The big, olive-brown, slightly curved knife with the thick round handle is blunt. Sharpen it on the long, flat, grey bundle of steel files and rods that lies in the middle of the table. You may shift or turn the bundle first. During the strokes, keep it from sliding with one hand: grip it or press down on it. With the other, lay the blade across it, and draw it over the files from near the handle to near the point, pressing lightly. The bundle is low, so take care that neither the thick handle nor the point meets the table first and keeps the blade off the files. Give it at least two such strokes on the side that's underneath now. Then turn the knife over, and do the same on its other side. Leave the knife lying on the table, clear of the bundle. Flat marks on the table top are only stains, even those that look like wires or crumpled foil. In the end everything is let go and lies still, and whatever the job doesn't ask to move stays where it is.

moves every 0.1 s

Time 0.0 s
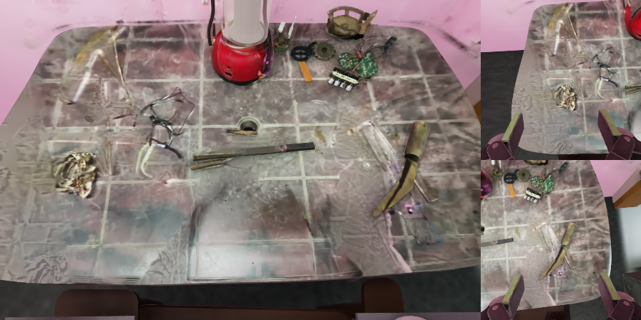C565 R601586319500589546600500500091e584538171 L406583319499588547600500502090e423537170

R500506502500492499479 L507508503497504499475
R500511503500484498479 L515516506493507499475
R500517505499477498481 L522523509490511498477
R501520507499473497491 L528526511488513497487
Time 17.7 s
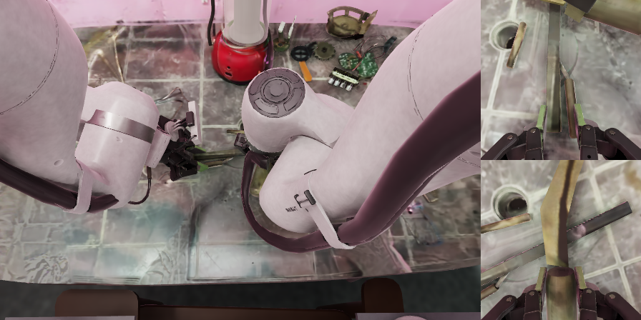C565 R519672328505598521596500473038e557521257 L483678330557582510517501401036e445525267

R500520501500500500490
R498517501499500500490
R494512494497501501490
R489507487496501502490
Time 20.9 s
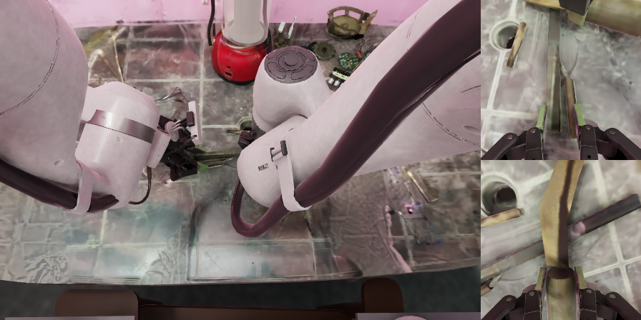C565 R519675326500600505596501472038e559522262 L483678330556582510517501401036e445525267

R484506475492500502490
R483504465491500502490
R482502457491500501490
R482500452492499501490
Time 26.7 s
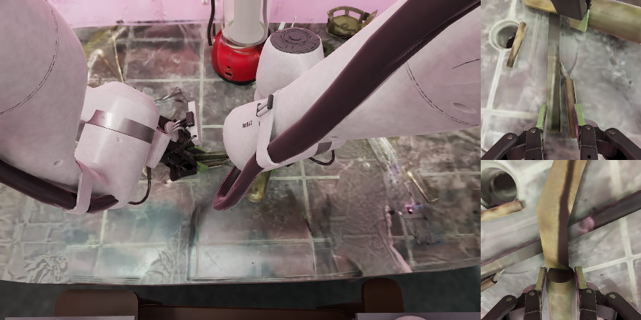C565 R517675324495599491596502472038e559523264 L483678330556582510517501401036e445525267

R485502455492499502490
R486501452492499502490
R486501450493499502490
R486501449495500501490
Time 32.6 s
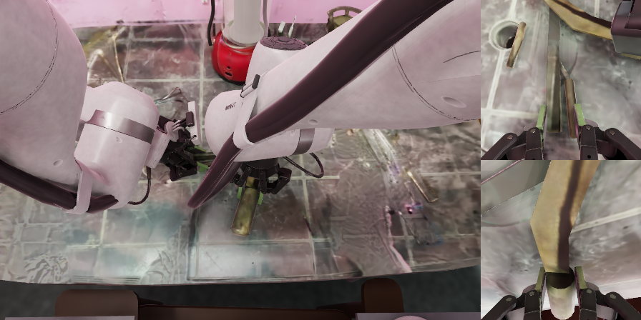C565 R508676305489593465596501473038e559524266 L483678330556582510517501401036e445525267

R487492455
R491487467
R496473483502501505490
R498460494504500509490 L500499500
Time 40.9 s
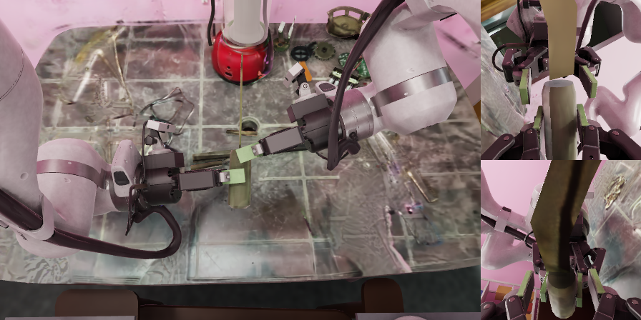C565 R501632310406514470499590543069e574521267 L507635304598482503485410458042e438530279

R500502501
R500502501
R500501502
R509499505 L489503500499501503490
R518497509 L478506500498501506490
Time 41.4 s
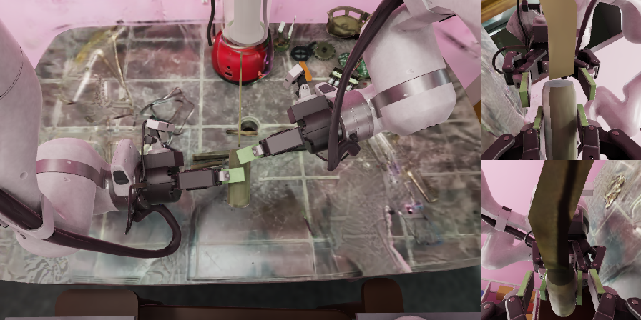C565 R501632310406513470499590543069e574521268 L506635304598483503486410458042e437530278

R530496513502500500500 L481508501495503512490
R540496515503499499500 L487507501493504517490
R543500518507497498478 L497503500491505522490
R543504520511496497478 L504498498490506524490
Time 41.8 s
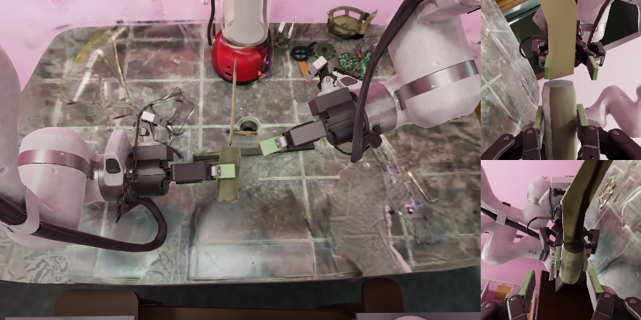C565 R512632314406515471500589545062e577521268 L502640308600498502499407464042e434526274

R534509518515494496481 L507495496490506526490
R526514516517493496491 L507495494490506526490
R518518514518492496500 L506496494490505526490
R515522514519493495500 L505498494490505526490
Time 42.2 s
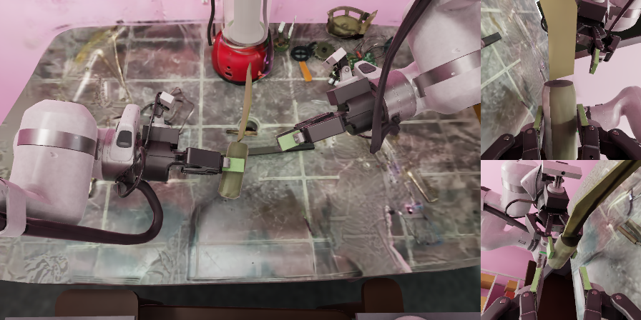C565 R520634318408522469500582557048e579521269 L505640309597523497522406473042e431518260

R515525515519493494500 L505499495489505527490
R516525516520493493500 L506500498490505527490
R516524517520493493500 L507501502490505527490
R516523517520493493500 L507502504491504527490
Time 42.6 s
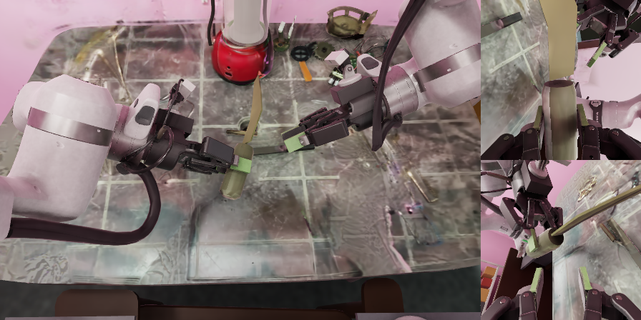C565 R524640321410531468500571570048e578522271 L506641309588546488544412481042e429515251

R516522517520493493500 L507504506491504527490
R517523517520493493500 L507505507492504528490
R517523517521493493500 L508507508493503528490
R517523517521493493500 L509508510495503528490
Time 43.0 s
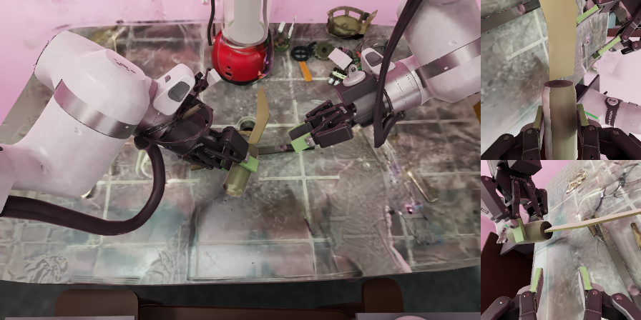C565 R529646325414541470499558581048e578523272 L508643310572566479565425486042e430514248

R516522517521493493500 L509510511497503528490
R516522517520493493500 L510513512498503528490
R516522517520493493500 L511518514500503529490
R516522518521493493500 L512521515501503529490
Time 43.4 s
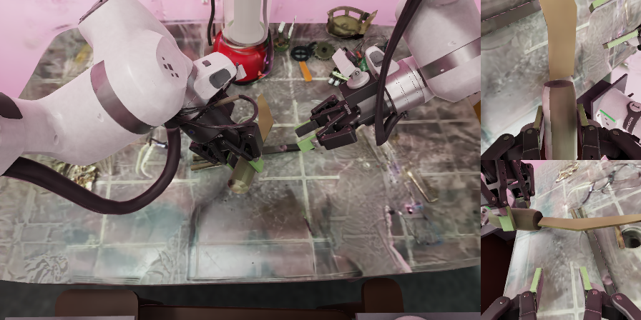C565 R533651329417550474498543590048e578523272 L509646311550582473582445486042e434515249

R516522518521492493500 L513524517504504528490
R516521518521492493500 L514526518506504527490
R515521517520492493500 L515529519509504526490
R516521517520493493500 L516530519511505525490
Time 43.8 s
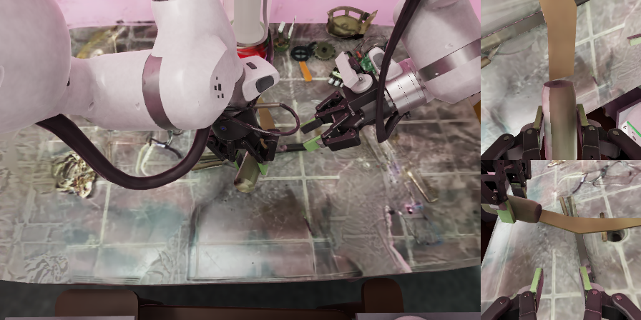C565 R537657333421558479494527596048e578524273 L511652313524594475593470480042e441518253

R515520517519493493500 L516530519513505523490
R513518516518494494500 L515528518513505519490
R511515515516495495500 L513524518513505516490
R508513513514496495500 L511520517512504512490
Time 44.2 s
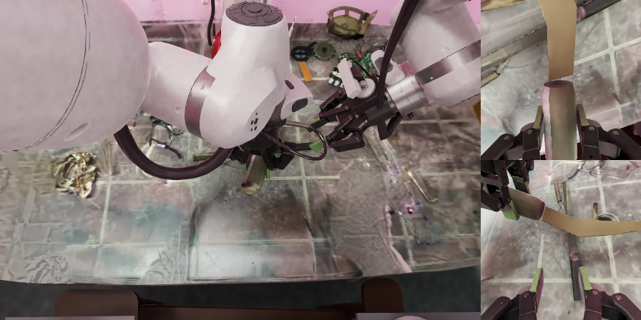C565 R541662336425564483489513598048e577524274 L514660315504599484596492473042e449522256

R506510512512498496500 L509516516511504509490
R504509511511498497500 L509513514510504507490
R504507510510499497500 L508511513510504506490
R504507509509499497500 L508509512509503505490e511507504
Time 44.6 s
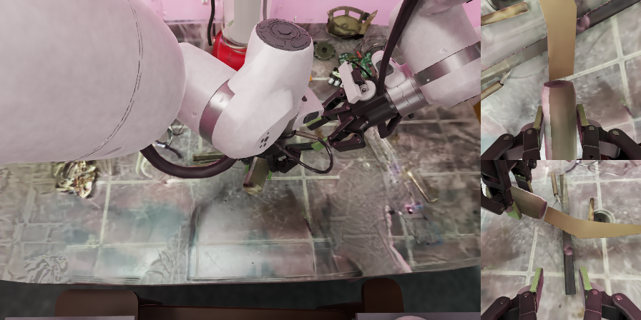C565 R543664337426566486487507599048e577525275 L514665317496599491595501469042e453524257

R504507509509499497500 L508509511509503505490e511507503
R503506508508499497500 L509508510508503504490
R502505507507499497500 L509505509506502502490
R501504506506500497500 L509503507505502501490
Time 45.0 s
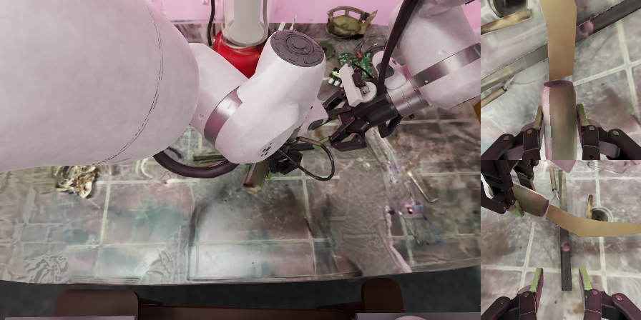C565 R544665338427567487485503599048e577525275 L514667319492600495594506468042e455525258

R500503506505500498500 L509501506504502500490
R500502505504500498500 L509500506504502500490
R500502505504501498500 L509500506504501499490
R500501504503501498500 L509500505504501499490
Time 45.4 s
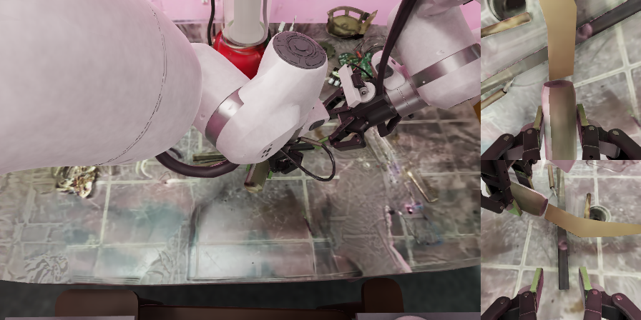C565 R544666339428568489486501599048e577525275 L515667319492600497594507468042e456526258

R500500502 L507500504503501500490
L504500502
R501498500 L502500502
R501497500 L500500502
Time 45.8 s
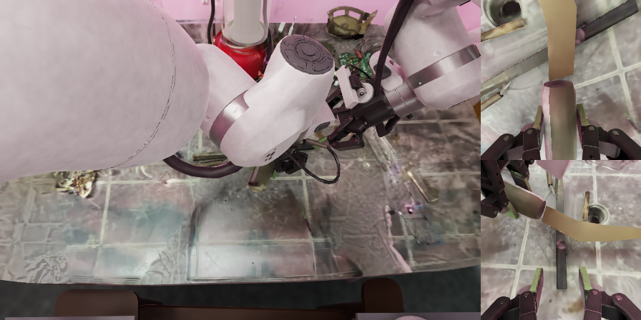C565 R544666340429569490486500599048e576525275 L517667320492600499594508467042e456526258

R501497500 L498500502
R500497500 L498500501
R499497499
R499498499
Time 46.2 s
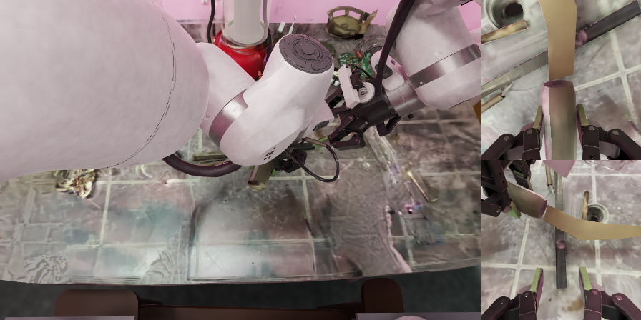C565 R544666340429569490486500599048e576525275 L517667320491600499594508467042e456526258

R499498499
hold
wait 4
R500510500 L499505500
R500518500 L500509500501500501490
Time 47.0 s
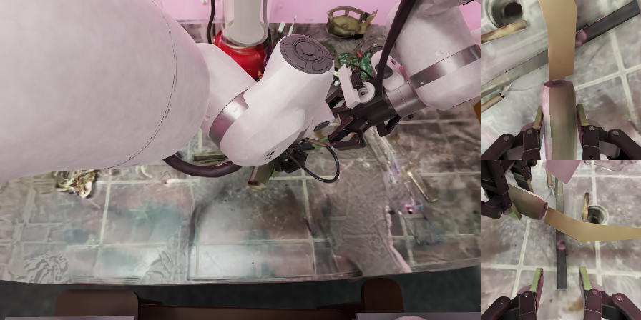C565 R544666340428569491486499599048e576525274 L517667320491600499594508467042e457526258

R500524500 L500513500501500502490
R500523501 L500511500
R500524502 L501510501501500502490
R500522504 L502508502
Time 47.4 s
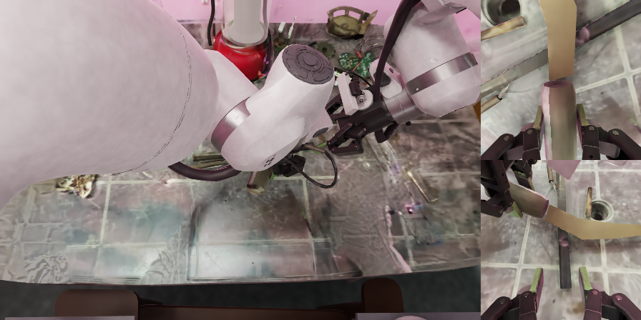C565 R544670338428569491487500599048e575526277 L516670319489599500594510467042e458527259

R499520506 L502507503
R499520506 L503506503502500501490
R499519507 L502506503
R499519507 L502506503
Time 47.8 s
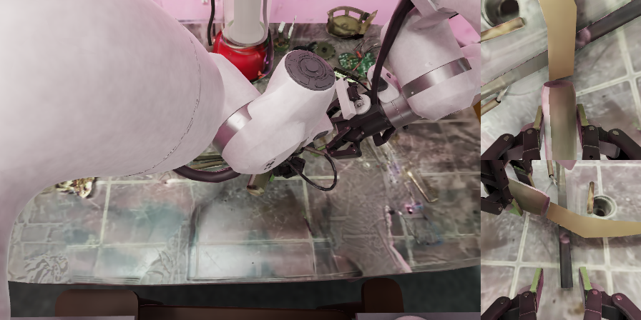C565 R544673338428569491487500599048e575528279 L516672320489599501594511466042e460528259

R499519507e502513517 L502506502501500501490
R499517507e504511515 L502505503
R499514507 L502503503
R500510507 L503502503
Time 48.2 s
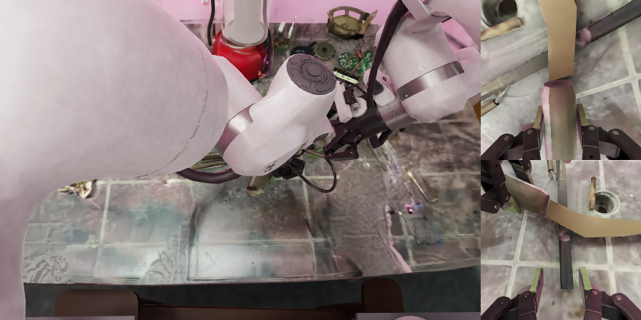C565 R544675338429569490487500599048e575529281 L516673320488599501593512466042e461529259

R501508507 L502501502
R500507507 L502501502
R500507505 L502501502
R500506503 L502501502
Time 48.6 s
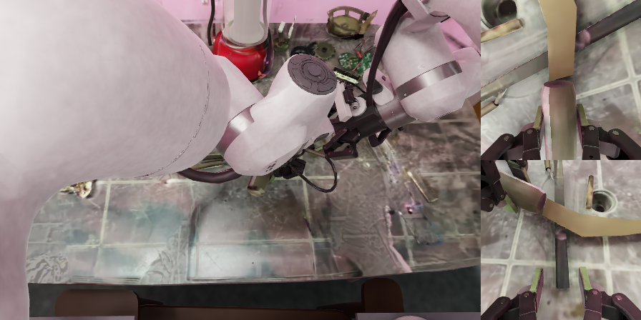C565 R544677339428569491487500599048e575530282 L517673320488599502593512466042e461529259

R500504501
hold
hold
R500498500
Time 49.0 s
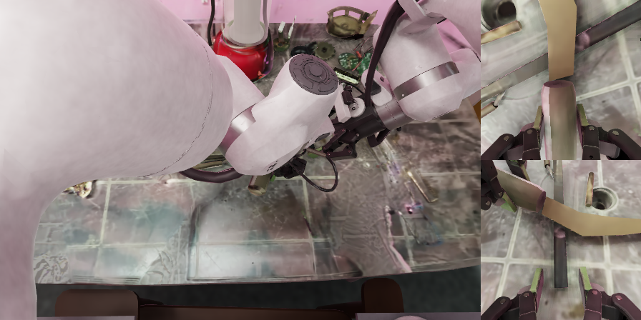C565 R544678340428569490486500599048e576531283 L517674320488599502593512467042e461529260

R500498500
R500498499
R500498499
R500498499
R500498499
R500498499
R500498499
R500498499499500507489 L498500499500500501490
R500498499498500514489 L497500499
R500498499499500514460 L498500499
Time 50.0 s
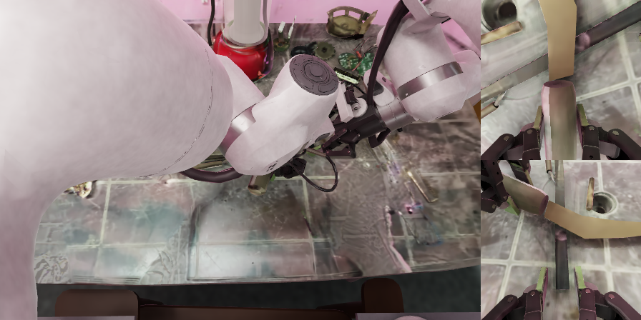C565 R543677339425565490486499599036e576532284 L517674321487599502593513466042e461530259

R502501501499500511463 L498500499
R500503503499500506464 L498500498
R496502503499500504474 L498500498
R494502502499499503483 L498500498
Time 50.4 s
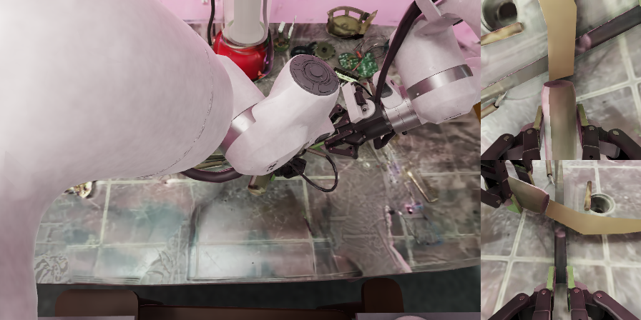C565 R545677339422562490487499599017e579533286 L517674321487599502593513466042e461530259

R494502501499499503483 L498500498
R494502501499500503483 L498500499
R496502501 L498500499
R498502500 L498500499
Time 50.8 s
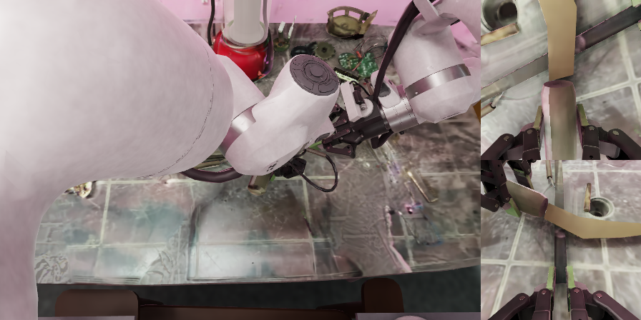C565 R544677340421560489486499599017e578534287 L517674321487599502593513467042e461530259

R500502500 L498500498
R501502499 L498500498
R501502499 L499506499
R501502499 L499513499
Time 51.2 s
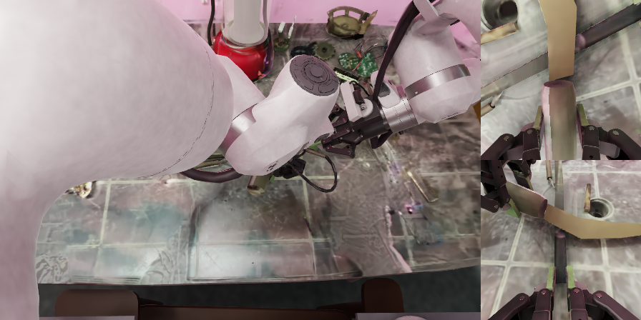C565 R543677340420559489486499599017e578534287 L516674320487599502593513467042e461530260

R501502499 L499513498
R501502499 L500511497
R501502499 L500505490499500500490
R501502499e507500500 L498502482498500501490
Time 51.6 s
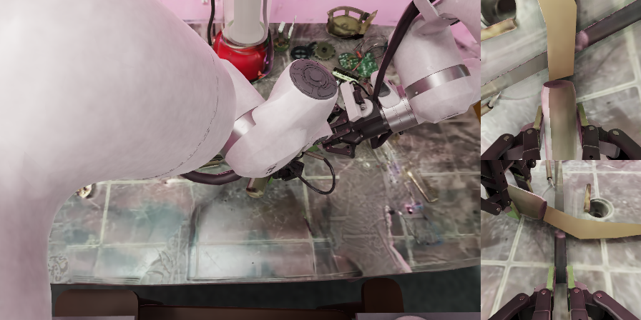C565 R543677340420559489486499599017e579534287 L516676320486599501593514467042e462530260

R501502499e507500500 L495500470497500501490
R501502499 L492497459495500501490
R501502499 L488495451494500501490
R501502499 L486493446494499501490
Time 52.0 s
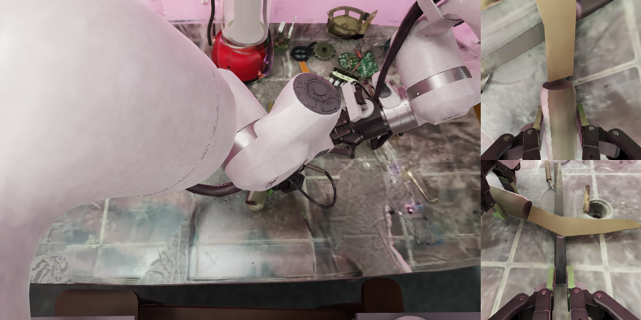C565 R543677340419558490487499599017e580534288 L515676312484599499593515466042e461529257

R501502499500499497490 L485493443494499501490
R502502499500499497490 L486493442494498500490
R502502499 L486493442494498500490
R502502499 L487494442494498499490
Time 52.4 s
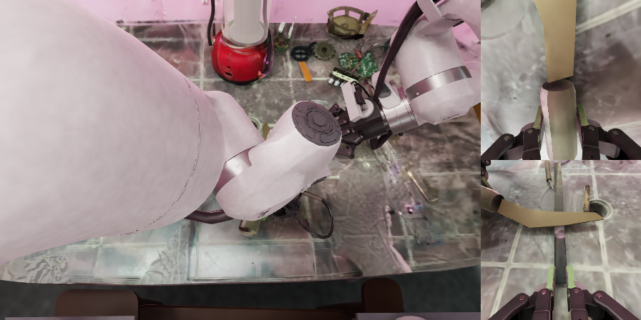C565 R543677340419558490487499599017e580534288 L511676298481598496592516465041e458525253

R502502499e507498499 L489489452495498499490
R502502499e507498499 L492483462496498498490
R502502499 L498483490497498498490
R503502498 L504484514497499498490
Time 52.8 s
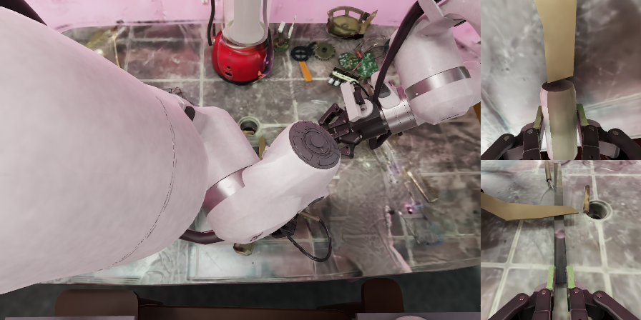C565 R543677340419558490487499599017e582534288 L509674290480598494592516465041e455523250

R503502498 L508486532497499499490
R503502498 L508490529497499499490
R503502498 L511495535497500499490
R503502498 L513500538497501500490
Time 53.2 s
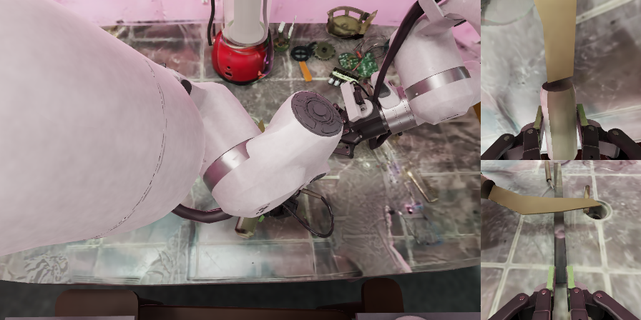C565 R543677340419558490487499599017e582534288 L510671298480598493593517467041e455523252

R503502498 L516503544496502500490
R503502498e507498498 L514505535496502500490
R503502498e508498498 L515508537496502500490
R504502498 L515510539496501500490
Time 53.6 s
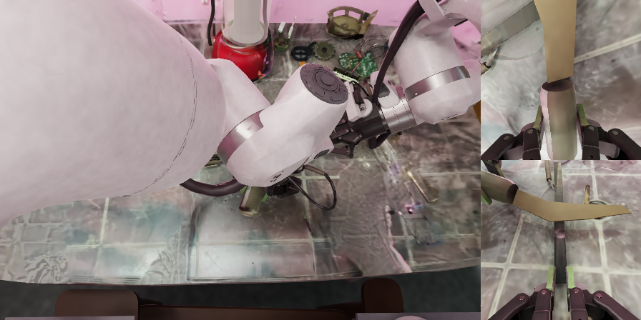C565 R543677340419558490487499599017e583534287 L512671309478597493592518466041e459527256

R504502498 L517511544496501500490
R504502498 L516509537496501500490
R504502498 L513514524496501499490
R504502497 L511519512496501498490
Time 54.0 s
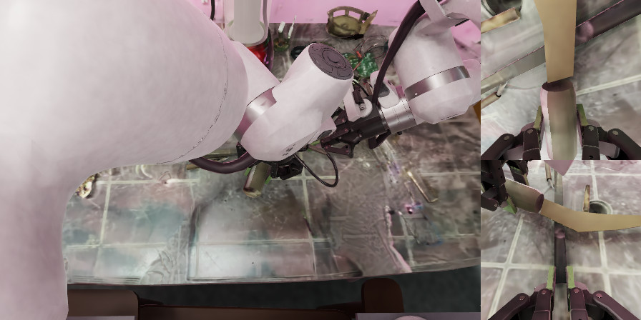C565 R543677340419558490487499599017e584534287 L514674319476597493592520466041e463532261

R504502498 L509517502496501498490
R504502497 L508512498496501498490
R504502497 L507505490495501497490
R504502498e507499499 L505500481494500497490
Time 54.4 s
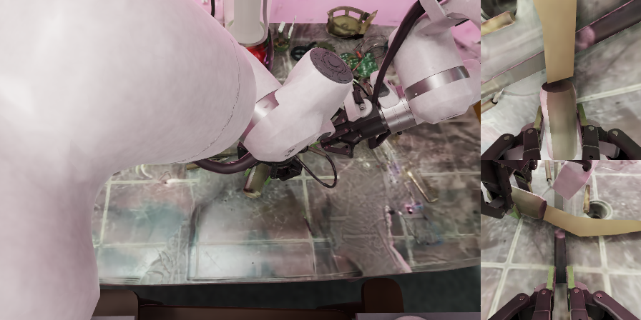C565 R543677340419558490487499599017e584534287 L514676319475597492592520465041e465533262

R504502497e508499499 L502498468493500498490
R504502498 L498496457492500498490
R504502497 L494495448491500499490e484484490
R504502497 L491493443491499499490
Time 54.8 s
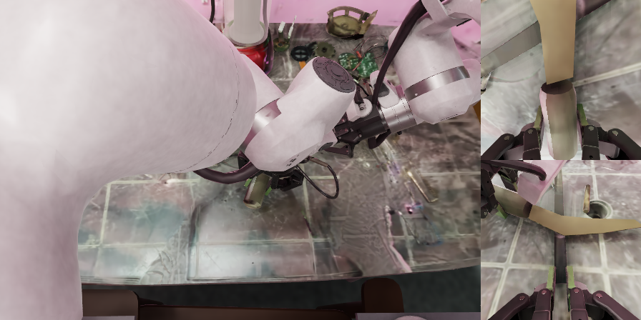C565 R543677340420558490486499599017e586534287 L514676312474596489591520464041e464532261

R504502497 L489493440492499499490
R504502497 L488493441493498498490
R504502497 L487493442493497498490
R504502497 L488494442494497498490
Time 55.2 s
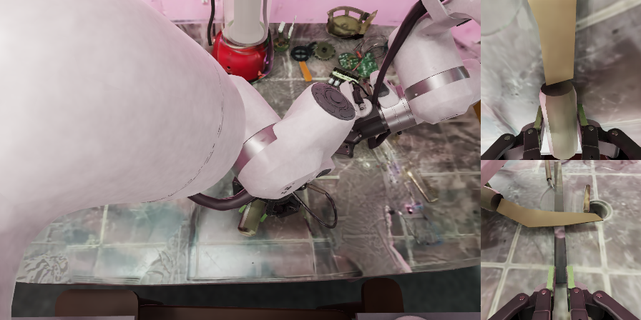C565 R543677340420558490486499599017e586534287 L510676297472595484591520463041e461528257

R504502497e507499499 L491489452495498498490
R504502497e508499499 L494485462497498497490
R504502497 L501484489498498497490
R504502497 L506485513498498497490
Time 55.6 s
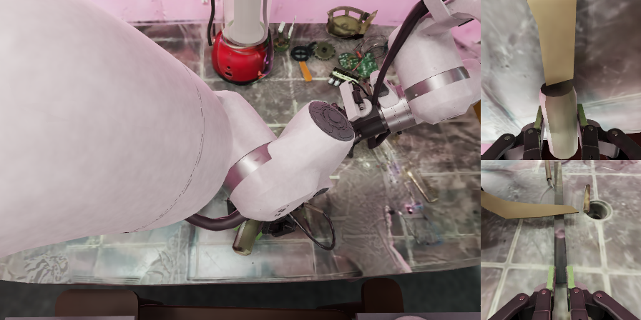C565 R543677340420559490486499599017e588534287 L508674289472594482591520463041e458526254

R504502497 L510488531497499498490
R504502497 L509491528497499498490
R504502497 L512496535496500499490
R504502497 L513501538496501500490
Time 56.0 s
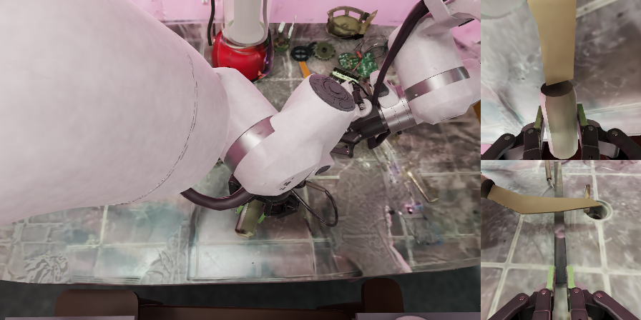C565 R543677340420559490486498599017e588534287 L509670298472594482591520465041e458526256

R504502497 L515503542496502500490
R504502497e507499499 L514504535496502500490
R504502497e508499499 L513506533497502500490
R504502497 L512507529497502500490
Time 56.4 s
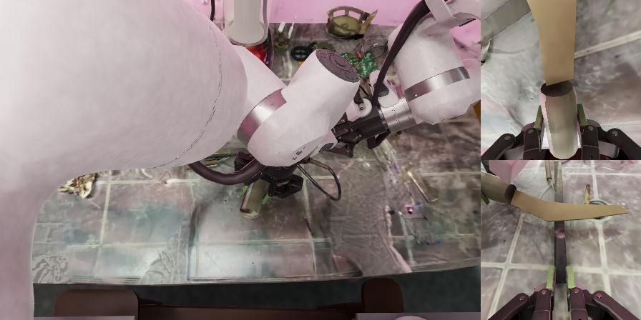C565 R543677340420559490486498599017e589534287 L512671308471594481591520465041e462530261

R504502497 L511507526497503500490
R504502497 L510506524497503500490
R504502497 L509505521497503500490
R504502497 L508504518497503499490
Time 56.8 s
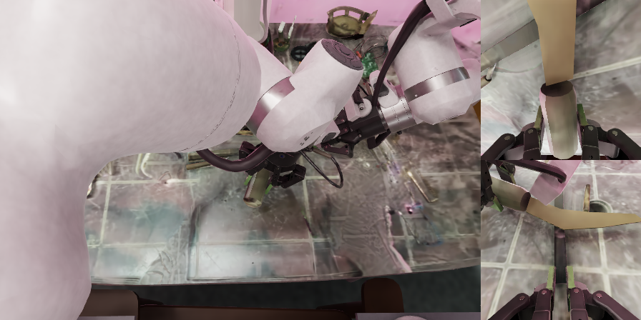C565 R543677340420559490486499599017e590534287 L514672313470593480591521464041e464534264

R504502497 L507503516497502499490
R504502497 L506503515497502499490
R504502497e507500499 L506503514497502499490
R504502497e508500499 L506503514497503499490
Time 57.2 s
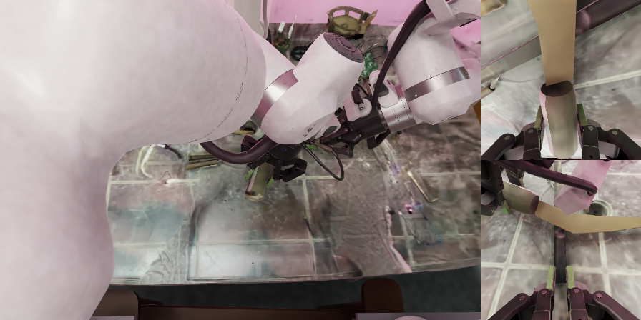C565 R543677340420559490486499599017e591534287 L514673317470593480591521464041e465536266

R504502497 L505502511497503499490
R504502497 L504502508497502499490
R504502497 L504501505498502499490
R504502497 L503501504498502499490
